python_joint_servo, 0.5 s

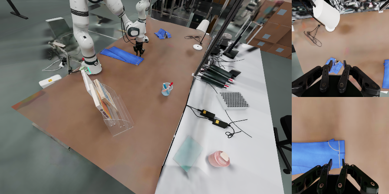R joints 62 13 -10 -135 5 146 -39, 316 -131 87, 0 -1 -100, 100 -4 0, 41. L joints -2 5 -1 -90 3 93 4, 580 521 444, 0 5 -100, -12 -99 -5, 43. Camera 857 -1154 869, -20 55 -81, 89 45 9
right.servo_j([1.080, 0.221, -0.170, -2.350, 0.086, 2.545, -0.677])
right.gripper.move(0.041)
left.servo_j([-0.040, 0.081, -0.018, -1.563, 0.056, 1.627, 0.063])
left.gripper.move(0.043)

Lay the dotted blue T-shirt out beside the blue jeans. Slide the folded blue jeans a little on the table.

right.servo_j([1.180, 0.048, -0.119, -2.533, 0.054, 2.572, -0.464])
right.gripper.move(0.040)
left.servo_j([-0.025, -0.122, -0.006, -1.988, 0.036, 1.859, -0.103])
left.gripper.move(0.032)
